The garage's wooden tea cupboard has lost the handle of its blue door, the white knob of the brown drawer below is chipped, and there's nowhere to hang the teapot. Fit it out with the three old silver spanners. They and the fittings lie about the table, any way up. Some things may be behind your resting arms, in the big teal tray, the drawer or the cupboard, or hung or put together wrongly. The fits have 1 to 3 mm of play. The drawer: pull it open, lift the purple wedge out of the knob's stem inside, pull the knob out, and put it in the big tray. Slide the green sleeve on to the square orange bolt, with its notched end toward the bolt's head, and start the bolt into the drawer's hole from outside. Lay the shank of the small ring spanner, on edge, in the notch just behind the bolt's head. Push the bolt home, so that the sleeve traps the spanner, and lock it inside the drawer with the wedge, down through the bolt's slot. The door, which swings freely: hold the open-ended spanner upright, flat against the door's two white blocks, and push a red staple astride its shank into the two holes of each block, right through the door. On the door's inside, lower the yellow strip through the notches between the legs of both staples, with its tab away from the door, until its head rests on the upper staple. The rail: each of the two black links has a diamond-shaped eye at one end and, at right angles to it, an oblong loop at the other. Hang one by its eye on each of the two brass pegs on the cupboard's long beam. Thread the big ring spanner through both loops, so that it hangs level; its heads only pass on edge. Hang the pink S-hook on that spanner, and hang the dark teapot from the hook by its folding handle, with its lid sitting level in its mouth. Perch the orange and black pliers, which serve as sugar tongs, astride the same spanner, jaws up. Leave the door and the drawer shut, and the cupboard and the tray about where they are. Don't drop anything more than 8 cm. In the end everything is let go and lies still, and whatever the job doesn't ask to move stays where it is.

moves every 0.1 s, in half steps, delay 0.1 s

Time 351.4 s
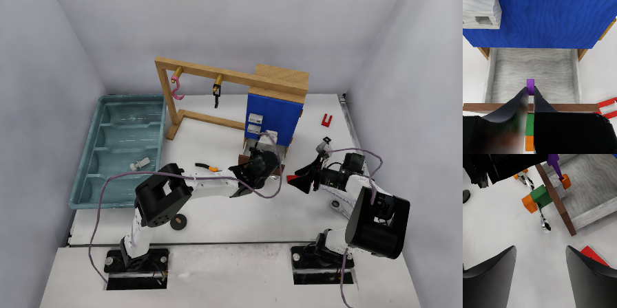C558 R554712357413524544550539577059 L529706378524533591597499475008

L500508500
L500512500
L500508500
L500508500
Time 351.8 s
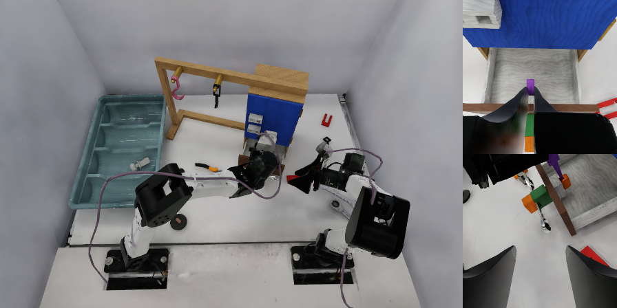C558 R554712357413524544550539577059 L529707378524532591597498475009

L500508500
L502508500
L500508500
L500508500
L500508500
L500508500
L502508500
L502508500
L500508500
L500504500
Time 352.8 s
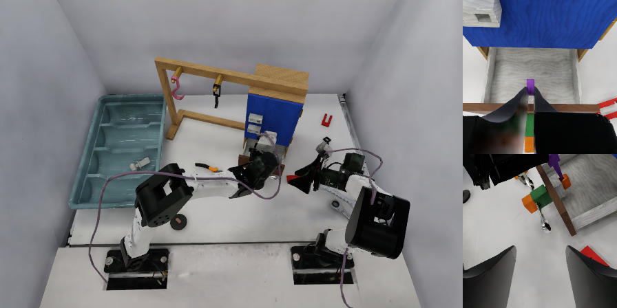C558 R554712357413524544550539577059 L529707379524532591597498475009

L500504500
L500502500
L502502500
L500502498
L500502498
L500504500
L502508500
L502512500
L502518500
L502520502
L502522502500502502492
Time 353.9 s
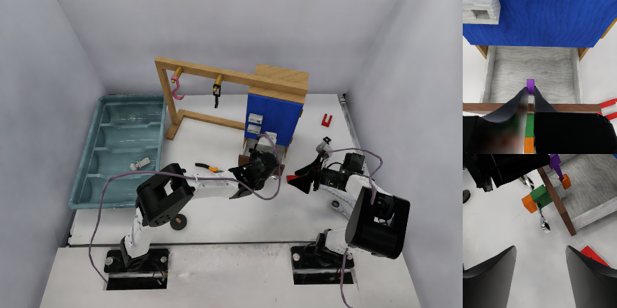C558 R554712357413524544550539577059 L529709379524532592597498475009

L502520502
L502514502
L502508502
hold
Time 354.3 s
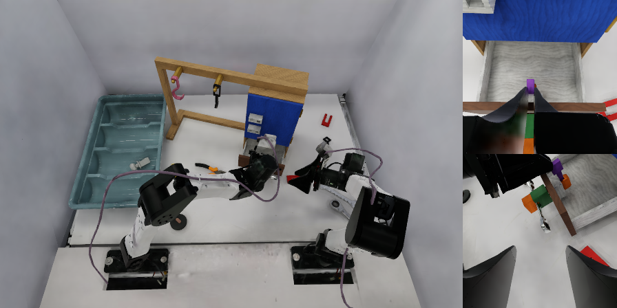C558 R554712357413524544550539577059 L529711379524532592597498475009

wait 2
L502502500502502500514
L500502500500502500512
L500502500500502500511
hold
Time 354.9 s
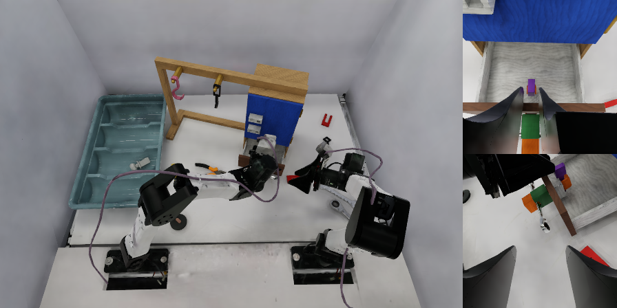C558 R554712357413524544550539577059 L529711379524531592597498475020

hold
L500504498
L498496490
L495486484
L491470468
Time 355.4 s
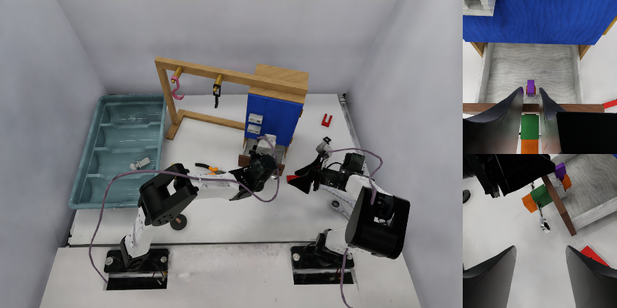C558 R554712357413524544550539577059 L529711379525531592597497475020

L486450457
L486452459
L487456471
L487468489
